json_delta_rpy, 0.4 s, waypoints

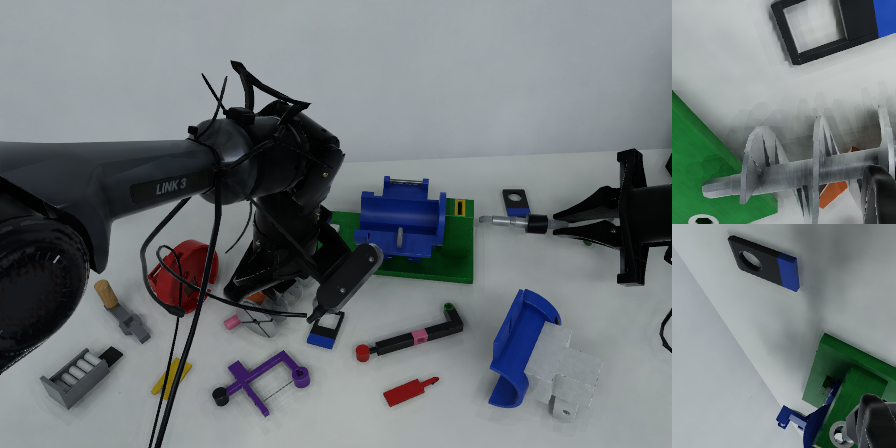R 433 -222 70, 45 66 -60, -86 15 -48, 11. L 370 113 54, 15 19 -97, -77 63 1, 4. Camera -12 20 547, 69 4 -72, 0 -100 -5

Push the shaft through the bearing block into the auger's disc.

{"right": {"position": {"x": 0.0, "y": 0.0, "z": 0.1}, "rotation": {"roll": 0.0, "pitch": 0.0, "yaw": 0.1}, "grip": 0.00}, "left": {"position": {"x": 15.5, "y": -11.3, "z": 56.4}, "rotation": {"roll": -4.7, "pitch": -6.8, "yaw": 9.2}, "grip": 0.00}}
